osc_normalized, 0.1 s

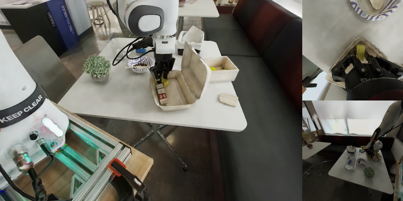R 453 -149 33, 0 1 -100, 97 -25 0, 38. Camera -40 -398 442, 60 38 -70, 51 -86 -2

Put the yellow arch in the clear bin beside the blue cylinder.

[-0.002, -0.001, -0.001, 0.000, 0.000, 0.000, 0.14]
